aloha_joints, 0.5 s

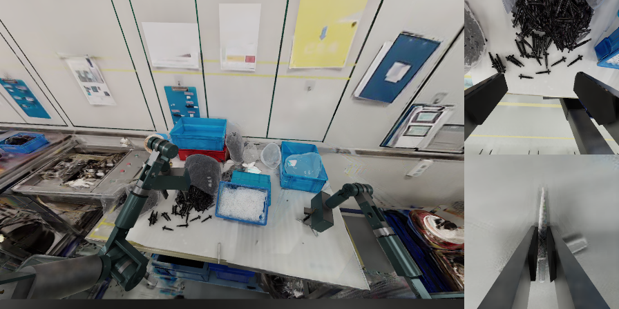R joints -82 64 88 -99 40 97 -61, 493 -358 15, 9 23 -97, 93 -36 0, 9. L joints -117 -103 118 -99 -2 128 -29, 526 250 178, 1 0 -100, -5 -100 0, 80. Torso joints 280. Base. Camera 105 -2 755, 77 1 -63, 0 -100 -1
[-2.044, -1.799, 2.055, -1.731, -0.035, 2.240, -0.503, 1.00, -1.434, 1.116, 1.530, -1.720, 0.699, 1.701, -1.056, 0.11, 0.280, 0.000, 0.000, 0.000]

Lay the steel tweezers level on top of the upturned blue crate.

[-2.044, -1.799, 2.055, -1.731, -0.035, 2.240, -0.503, 1.00, -1.407, 1.106, 1.541, -1.775, 0.724, 1.791, -1.019, 0.00, 0.280, 0.000, 0.000, 0.001]
